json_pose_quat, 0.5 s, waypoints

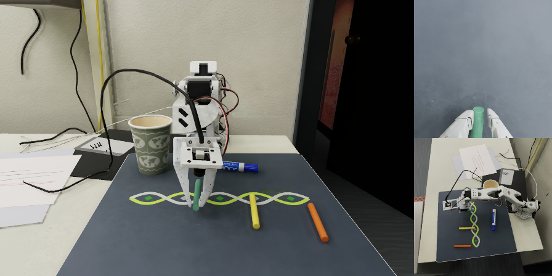R 316 55 42, 34 7 -94, 28 -96 3, 8. Camera 662 124 266, -92 -17 -35, -19 98 1
{"arm": {"position": [0.316, 0.055, 0.042], "rotation": [0.010, -0.974, -0.143, -0.173], "gripper": 0.008}}

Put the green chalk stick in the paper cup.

{"arm": {"position": [0.252, -0.033, 0.162], "rotation": [-0.020, -0.919, 0.043, -0.390], "gripper": 0.000}}
